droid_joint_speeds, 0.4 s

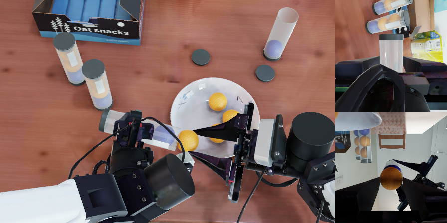R joints 23 94 21 58 -52 -13, 247 -40 121, 21 97 -14, -98 21 0, 37. L joints -67 88 49 -20 -58 50, 268 80 132, 88 12 -46, 48 -20 86, 41. Camera -3 6 741, 44 1 -90, 4 -100 1

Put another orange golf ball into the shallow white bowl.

[-0.27, -0.35, -0.06, -0.56, -0.16, -0.24, 1.00, 0.14, -0.15, -0.32, 0.48, 0.38, -0.16, 1.00]
